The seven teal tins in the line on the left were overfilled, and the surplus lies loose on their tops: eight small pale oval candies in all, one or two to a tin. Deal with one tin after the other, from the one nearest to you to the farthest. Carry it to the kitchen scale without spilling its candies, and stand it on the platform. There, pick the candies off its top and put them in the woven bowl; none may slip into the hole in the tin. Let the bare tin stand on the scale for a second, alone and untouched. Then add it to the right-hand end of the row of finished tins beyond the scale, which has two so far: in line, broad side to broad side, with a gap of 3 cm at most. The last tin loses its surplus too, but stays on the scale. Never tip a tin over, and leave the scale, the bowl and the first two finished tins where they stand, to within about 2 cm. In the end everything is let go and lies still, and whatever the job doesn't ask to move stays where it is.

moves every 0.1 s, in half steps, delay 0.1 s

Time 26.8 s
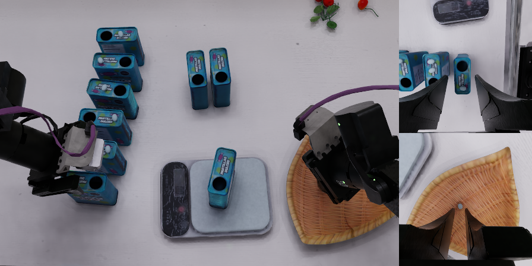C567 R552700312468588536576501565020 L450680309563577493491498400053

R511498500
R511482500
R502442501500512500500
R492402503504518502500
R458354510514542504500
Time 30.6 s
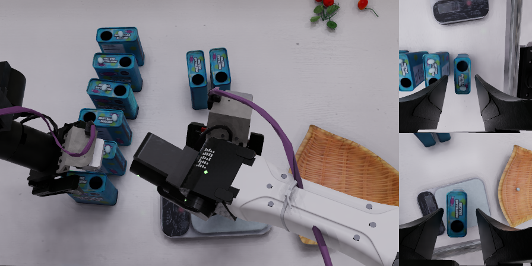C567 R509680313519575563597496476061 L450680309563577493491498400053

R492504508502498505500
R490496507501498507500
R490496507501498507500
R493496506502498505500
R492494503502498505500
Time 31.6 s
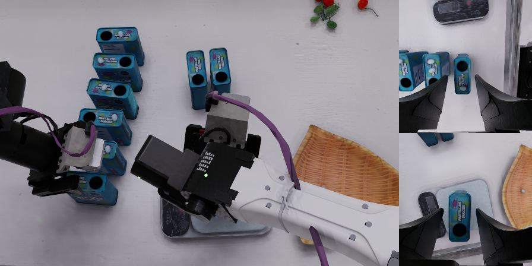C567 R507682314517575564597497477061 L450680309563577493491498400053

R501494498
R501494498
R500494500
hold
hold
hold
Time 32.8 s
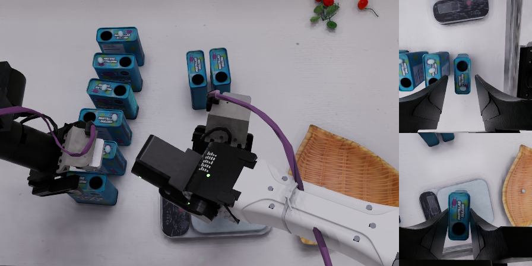C567 R507681313516575564597498478035 L450680309563577493491498400053

R500472500500502500492
R504446511500498500490
R507420523500494500490
R518420572503476503490 L500508500501502498500
R534428611505460502490 L499514502503504499500
R558450646505450502490 L499522502
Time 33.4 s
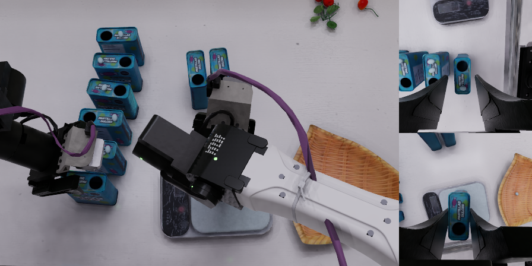C567 R511673320512577562599497484035 L450680309563577493491498400053

R567466665508444501490 L501530503
R565488669506446501490 L502536501
R555498671506448501490 L502538501
R524508662507458503490 L502536501
R495518660507468503490 L501536503
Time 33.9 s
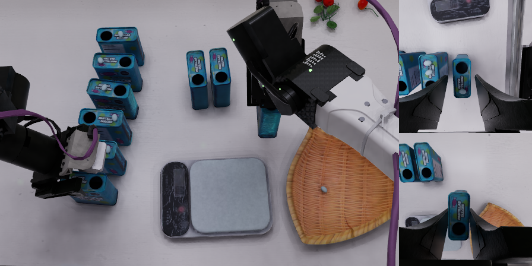C567 R531671350500579561600497503035 L450684308563577492491498400053

R457526641510478507490 L502534501
R437528621514486508490 L502534501503502499500
R439532582514492508490 L501526498
R448534558514496508490 L501518498500500500500
R460526537512496508490 L501512498
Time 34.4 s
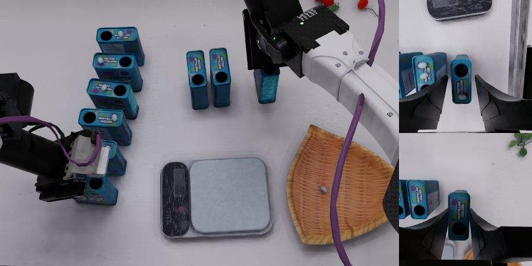C567 R528681367496580560599497510035 L450688308563577493491498400053

R464518526512496508490 L502510496
R469514521510496507490 L502510496
R471516516506496505490 L502510496
R472510514506496505490 L502510496
R472508514506496505490 L501506498
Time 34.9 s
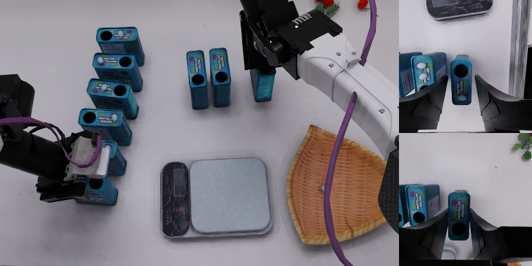C567 R527682369495579562600498510035 L450689308563577493491498400053

R472508514506496505490
R472508514507496503490
R475508511505496502490
R482506507
R491502505
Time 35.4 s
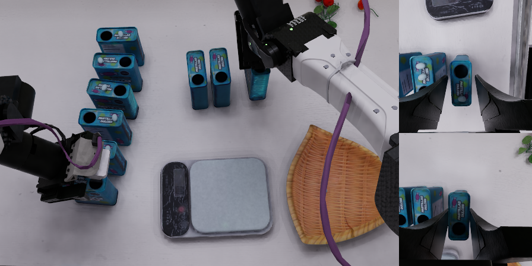C567 R524684370493577563599499512035 L450689308563577493491498400053

R500496504
R503494503
R503496503
R504496502
R504496502
R504496502
R504496502
R504496502
R502496501
R502496501
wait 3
R496502500502502501490
R489506500
R486516498
R482524496
R483530495
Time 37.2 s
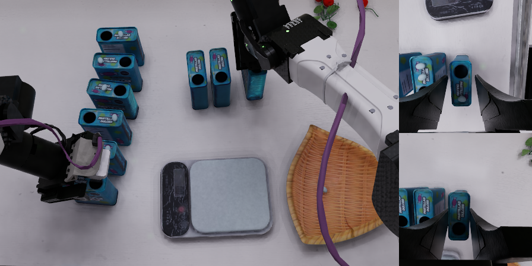C567 R523684370493576564599499512035 L450689308563577493491498400053

R485536493
R492542492
R499542493
R501536494498506499514
R500530496498506499508
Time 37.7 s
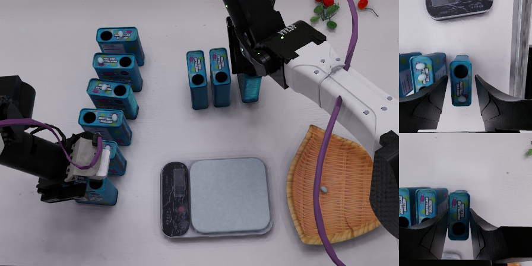C567 R521687370492576564599500513036 L450689308563577493491498400053

R500526496498504499506 L500500500500500500474
R501528492 L500500500500500500474
R504520480495504496500 L501500498500500500482
R505510469495504496500 L500500500500500500493
R507482444495504496500 L503488499500500500493
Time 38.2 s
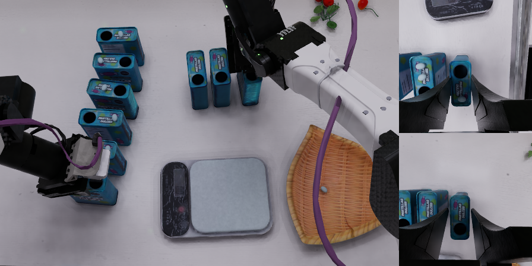C567 R521687370492575565599500512043 L450689308563577493491498400035

R510448423 L504476500500500500493
R512416413 L512444497500496500490
R513394416 L521410498500492500490
R528412418498492499500 L536390498504472500490
R543448414489482495500 L551384494506452501490
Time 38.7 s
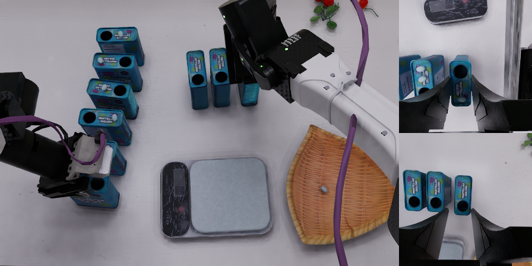C567 R520674359490574567599501513043 L453682308563578492492496400035

R582482394477460488500 L558408488503430499490
R608494380470438484500 L560426498501414498490
R642490368468426484500 L560452518501404498490
R656478366471418487500 L562464532502398496490
R641478370472420490500 L568466548507398494490
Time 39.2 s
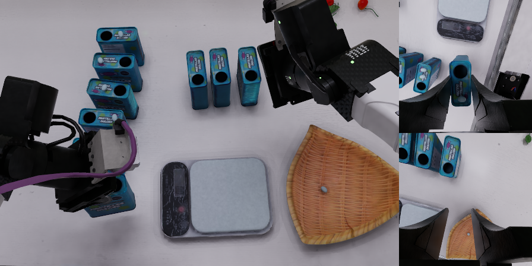C567 R541668342480582554592497539043 L465671300558580513529494404035

R624488374472422490500 L573462561514396493490
R594502391473434492500 L580460571519398491490
R577512401472444494500 L585460575522398490490
R549514419477458498500 L591462580523398488490
R531512435480470500500 L602458585524396486490
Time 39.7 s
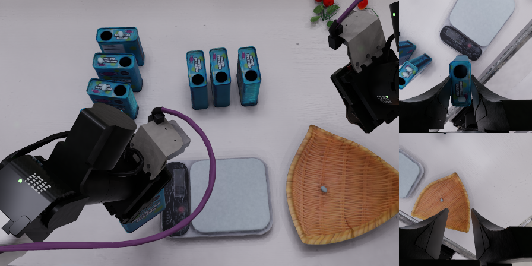C567 R563664329471588538576496565043 L479674300539586534568498427035

R510508452486480502500 L615446591530398483490
R502506461489488504500 L627440589533400480490
R499504469491492505500 L623448583532412477490
R497504472492496508500 L613458575529424478490
R497504472492496508500 L578478561526444481490
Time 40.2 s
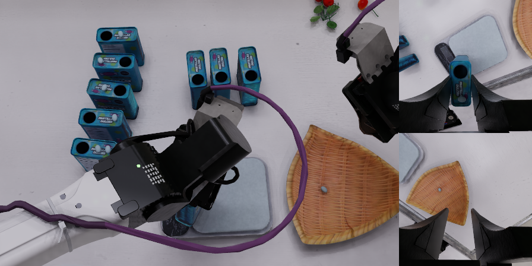C567 R565664326470589534571497570043 L502675307518584551593503463035

R497504472492496508500 L552492551523462484490
R498504475491498505500 L525494542522476486490
R497506481492498503500 L518488539521484487490
R498506490 L517482536521488487490
R500506496 L516478533520490489490
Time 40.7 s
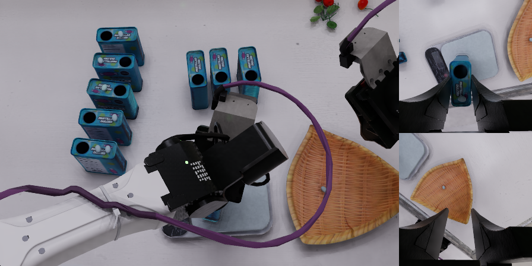C567 R565664323467589531570501571043 L505679309511583554597503475035

R501504498 L518474534521492487490
R502504501 L518474534521492487490
L518474534520492489490
L518470534520492489490
L518470532518492488490
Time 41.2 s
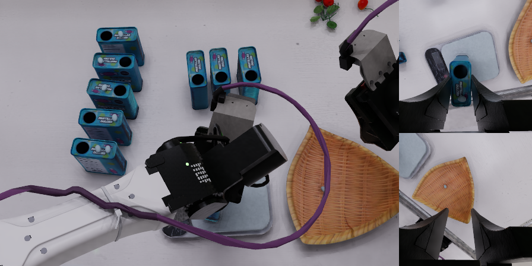C567 R565664323467589530570502571043 L505679310511582556597503476035

L515472524514494489490
L512478516510496491490
L509482510505498494490
L506486505
L504488502
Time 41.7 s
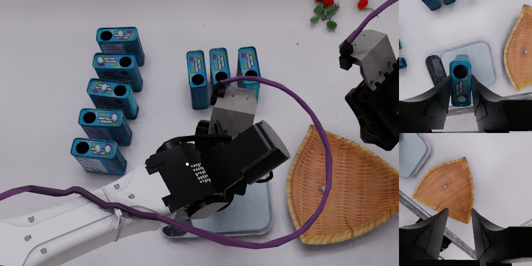C567 R565664323467589530570502571043 L507677313512578561598502479035

L502490501
L500492500
L498496499
L498496499
hold
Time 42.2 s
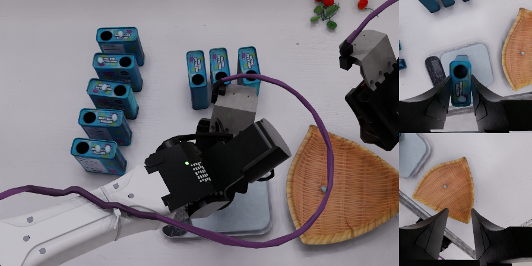C567 R565664323467590530570502571043 L508676313513577562598501479035

L499498497
L499498497
L500498496
L500498496
L500498496
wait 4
L502508501
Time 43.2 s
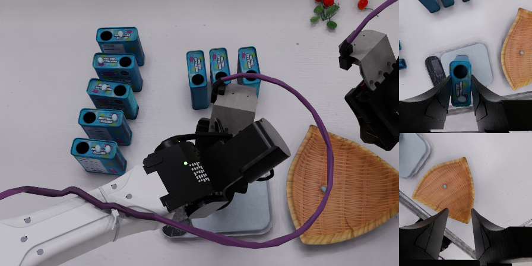C567 R565664323467589530570502571043 L508676313513578562598500479035

L504514502501500498490
L504522502
L504530502
L502536501
L498540499
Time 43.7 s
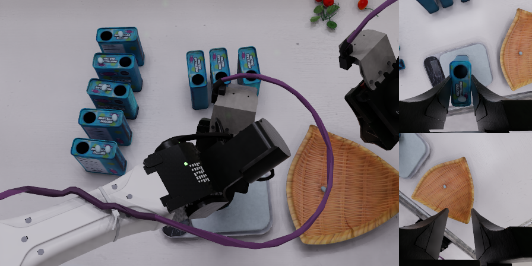C567 R565664323467589530570502571043 L508677313514577562598499479035

L496540498499500502490
L496540498498500504490
L496534500
L497530501
L498528499
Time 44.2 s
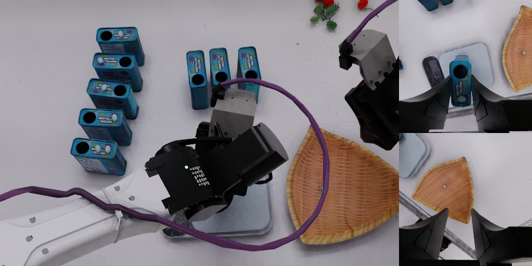C567 R565664323467589530570502571043 L508679313514577562598499479035

L496528498
L496530498
L496530498
L496526498
L498518499
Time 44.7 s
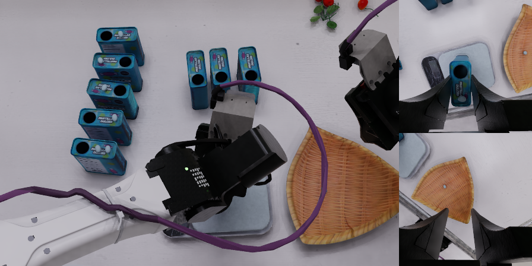C567 R565664323467589530570502571043 L507681313514578562598500479035

L502512501
L502510501
L500510500
L496510500
L496510498
